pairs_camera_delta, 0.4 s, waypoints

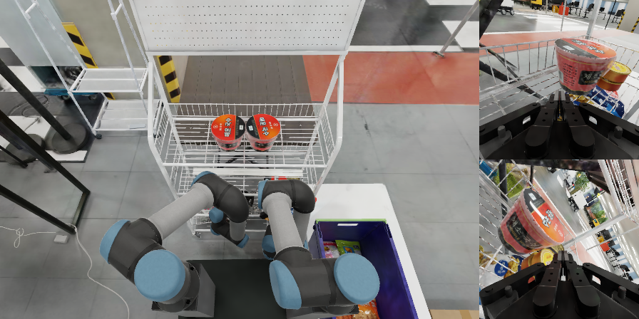R 236 219 1417, 33 -65 69, 56 -45 -69, 1. L 78 199 1509, 71 -30 63, 68 52 -52, 1. Camera 1817, -1 -54 -84

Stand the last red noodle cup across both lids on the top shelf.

R: position x=+16 y=-5 z=+17 rotation rx=-1.0 ry=+1.4 rz=-2.0 grip=-1 | L: position x=+12 y=-4 z=+13 rotation rx=+0.3 ry=-6.4 rz=-2.3 grip=-1
